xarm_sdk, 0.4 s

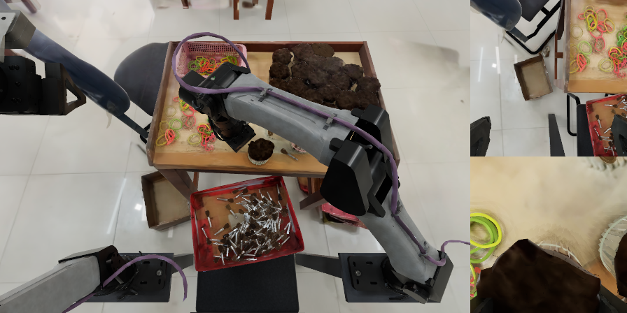R 339 51 47, 20 -15 -97, -74 -67 -5, 52. L 272 348 298, 45 -1 -89, 0 -100 2, 90. Camera 56 52 578, 38 0 -92, 0 -100 0
right.set_servo_cartesian([339.0, 51.1, 47.1, -177.1, -13.9, -48.9])
right.set_gripper_position(490)
left.set_servo_cartesian([272.3, 348.5, 298.0, 179.0, -26.8, 0.4])
left.set_gripper_position(850)

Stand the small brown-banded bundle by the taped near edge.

right.set_servo_cartesian([284.8, 75.6, 66.9, -176.9, -13.3, -46.8])
right.set_gripper_position(426)
left.set_servo_cartesian([272.3, 348.5, 298.2, 178.9, -26.9, 0.5])
